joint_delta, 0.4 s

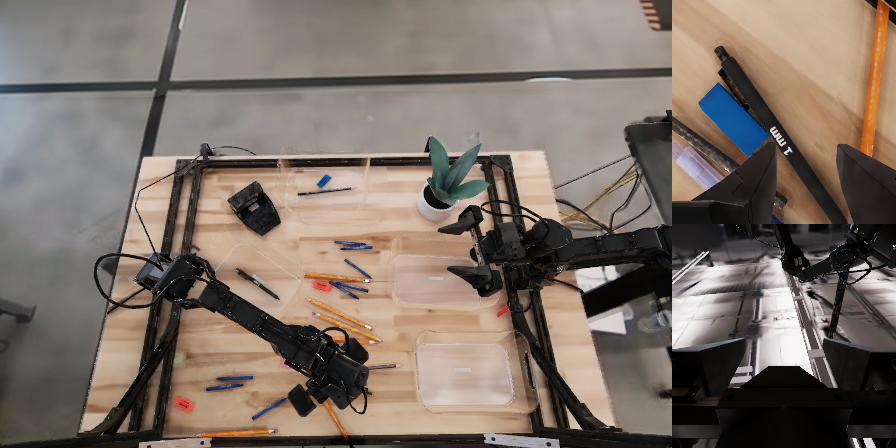R joints 0 21 1 36 -4 5, -13 -205 273, -7 96 29, -99 -9 6, 80. L joints -28 130 101 -43 7 21, -254 22 51, -24 -23 -94, -64 77 -2, 28. Camera -307 7 1033, 42 1 -91, -1 -100 -2

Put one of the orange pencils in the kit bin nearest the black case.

L456514496516522520501
